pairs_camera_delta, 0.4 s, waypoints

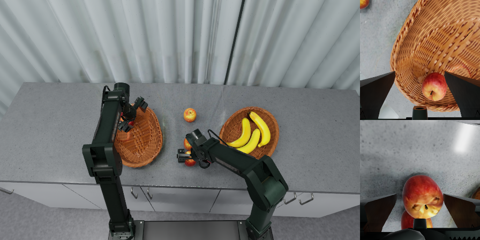R 53 178 996, -24 32 92, -97 -5 -24, 83. L -195 -4 1009, 20 29 94, -58 81 -13, 83. Camera 976, -2 -55 -84

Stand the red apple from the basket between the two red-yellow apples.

R: position x=+33 y=-18 z=-52 rotation rx=-0.4 ry=+0.2 rz=-0.2 grip=+1 | L: position x=-59 y=+1 z=+47 rotation rx=+2.7 ry=-20.2 rz=+23.0 grip=+1
